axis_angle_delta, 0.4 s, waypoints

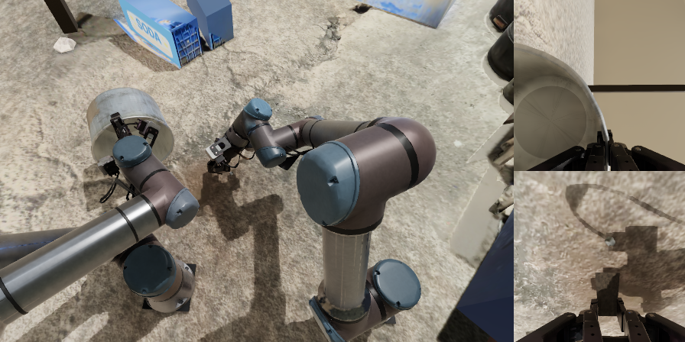R 388 213 79, -13 54 -83, -96 -29 -3, 27. L 400 464 305, 83 55 -2, 2 1 100, 4. Camera -154 32 944, 52 2 -85, 5 -100 1

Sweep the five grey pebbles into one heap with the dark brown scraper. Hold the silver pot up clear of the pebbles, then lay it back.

right position: -0.2 0.0 -0.3; rotation: -0.70 0.66 -0.28 0.3; gripper: 0.0
left position: 0.0 0.0 0.0; gripper: 0.0
